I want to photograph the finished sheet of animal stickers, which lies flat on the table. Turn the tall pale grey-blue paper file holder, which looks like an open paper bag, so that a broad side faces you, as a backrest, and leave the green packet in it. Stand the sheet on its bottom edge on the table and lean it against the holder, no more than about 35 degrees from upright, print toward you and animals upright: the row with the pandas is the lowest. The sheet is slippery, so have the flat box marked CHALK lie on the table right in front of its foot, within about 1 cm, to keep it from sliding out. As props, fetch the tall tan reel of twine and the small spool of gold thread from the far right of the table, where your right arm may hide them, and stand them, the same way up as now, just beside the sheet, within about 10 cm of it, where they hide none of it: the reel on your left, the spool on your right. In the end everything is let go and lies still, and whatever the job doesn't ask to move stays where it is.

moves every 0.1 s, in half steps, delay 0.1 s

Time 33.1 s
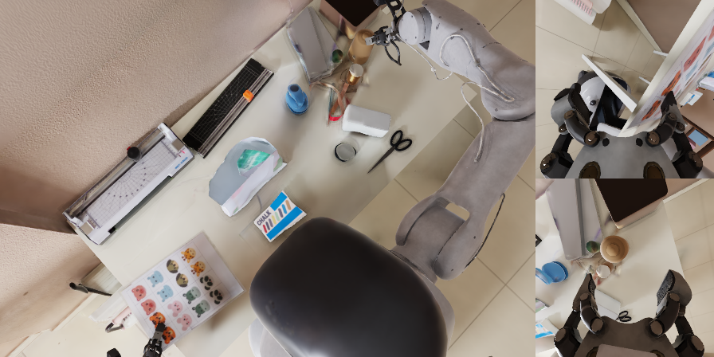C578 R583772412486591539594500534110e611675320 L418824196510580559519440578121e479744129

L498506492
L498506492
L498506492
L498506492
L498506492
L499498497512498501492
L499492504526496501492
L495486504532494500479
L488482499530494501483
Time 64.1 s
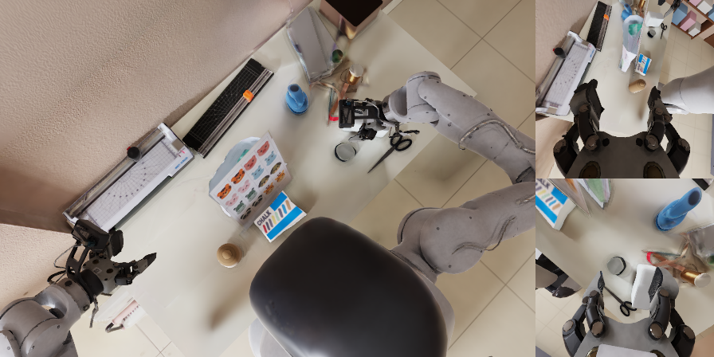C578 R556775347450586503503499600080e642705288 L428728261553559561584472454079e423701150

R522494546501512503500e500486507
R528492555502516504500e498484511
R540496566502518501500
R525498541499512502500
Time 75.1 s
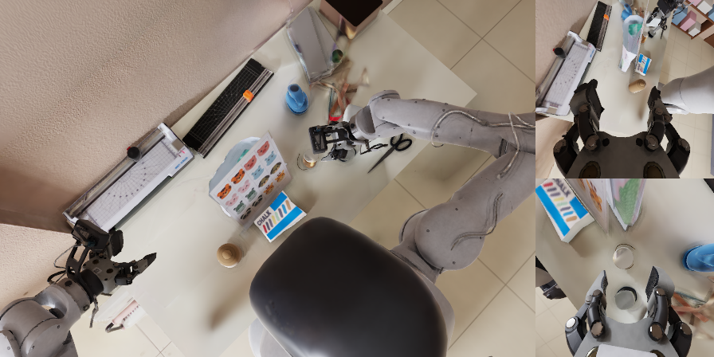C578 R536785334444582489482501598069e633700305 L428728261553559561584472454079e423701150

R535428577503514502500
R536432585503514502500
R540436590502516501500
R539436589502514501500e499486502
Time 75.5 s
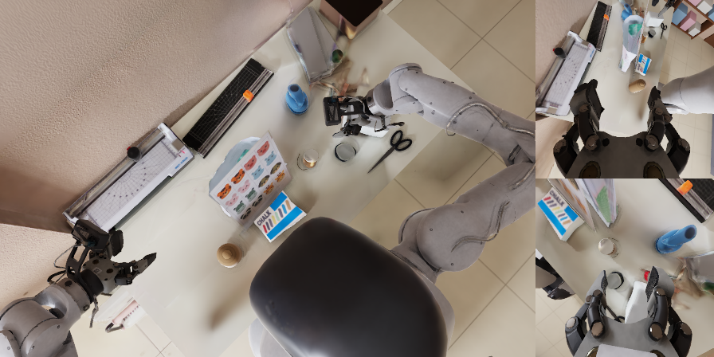C578 R544772349443582495492501600069e636700300 L428728261553559561584472454079e423701150

R540436590504514501500e497484508
R541442586503514499500
R524466550500508500500
R506488519
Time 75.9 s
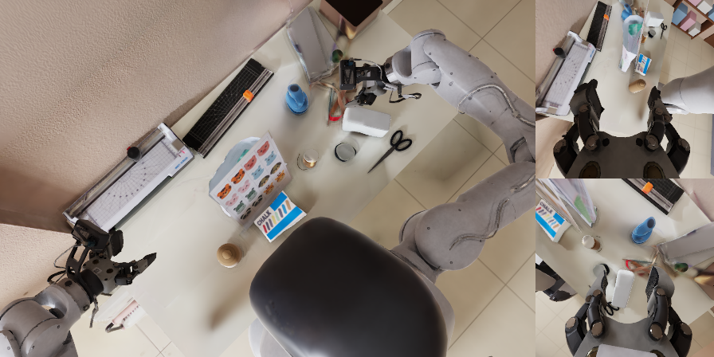C578 R551761365443582501501500600069e636699301 L428728261553559561584472454079e423701150

hold
hold
hold
hold
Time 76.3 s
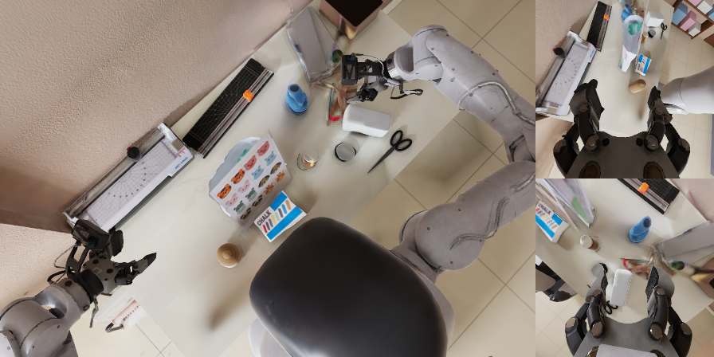C578 R551761365443582500500500600069e636699301 L428728261553559561584472454079e423701150

hold
hold
hold
hold
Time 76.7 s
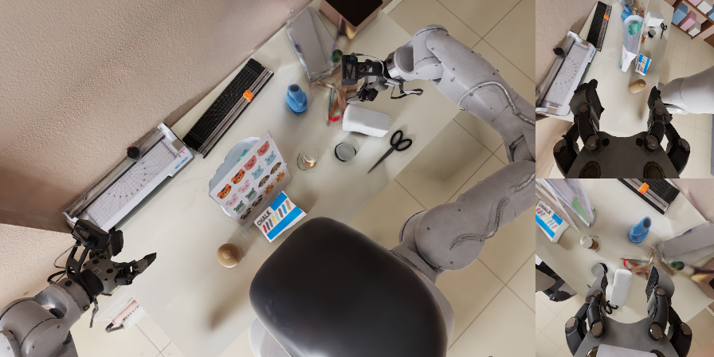C578 R551761365443582500500500600069e636699301 L428728261553559561584472454079e423701150

hold
hold
hold
hold
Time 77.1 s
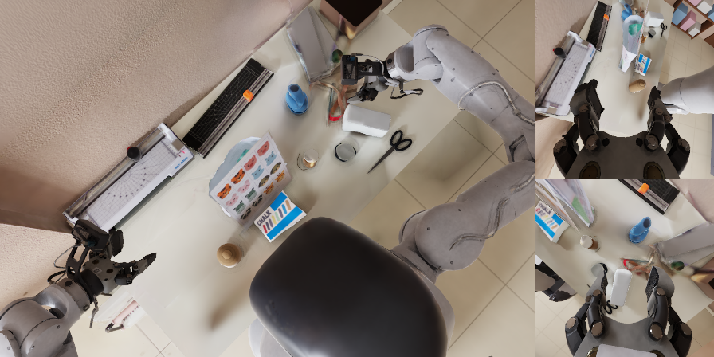C578 R551761365443582500500500600069e636699301 L428728261553559561584472454079e423701150

hold
hold
hold
hold
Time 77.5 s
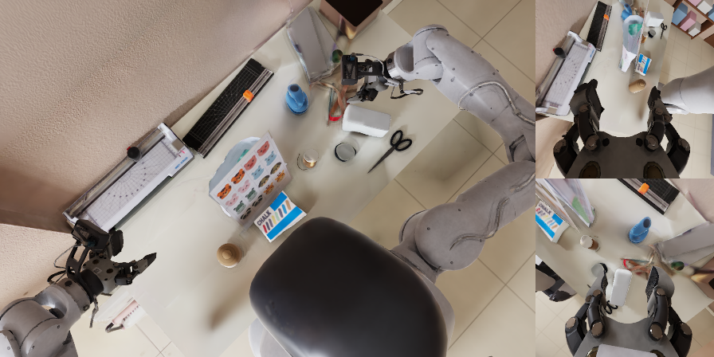C578 R551761365443582500500500600069e636699301 L428728261553559561584472454079e423701150

done
